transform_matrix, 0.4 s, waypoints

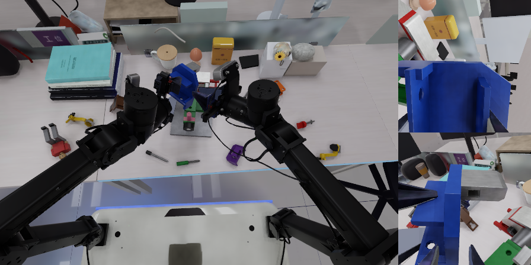R 347 -46 326, 58 78 -23, 68 -62 -38, 27. L 357 13 331, 84 -41 -36, 27 -26 93, 56. Camera 32 -29 793, 39 -3 -92, -4 -100 1
right matrix: 0.443 0.684 0.579 0.347 -0.061 -0.622 0.781 -0.046 0.895 -0.381 -0.233 0.326; gripper: 0.027
left matrix: 0.474 0.275 0.836 0.357 0.874 -0.259 -0.411 0.013 0.104 0.926 -0.363 0.331; gripper: 0.056

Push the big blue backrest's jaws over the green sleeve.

right matrix: 0.441 0.682 0.583 0.368 -0.072 -0.621 0.780 -0.015 0.895 -0.386 -0.225 0.317; gripper: 0.025
left matrix: 0.475 0.274 0.836 0.357 0.874 -0.258 -0.412 0.013 0.103 0.926 -0.362 0.331; gripper: 0.014
